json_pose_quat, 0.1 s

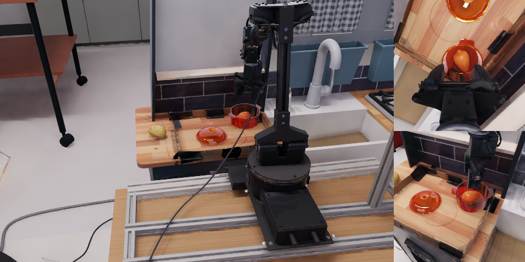R 303 -1 95, -4 3 -100, 81 59 -1, 47. Camera -553 226 558, 83 -9 -55, -11 -99 -1
{"arm": {"position": [0.303, -0.001, 0.095], "rotation": [0.024, -0.454, -0.890, -0.007], "gripper": 0.047}}

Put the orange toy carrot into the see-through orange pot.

{"arm": {"position": [0.296, -0.003, 0.105], "rotation": [0.020, -0.455, -0.890, -0.007], "gripper": 0.053}}
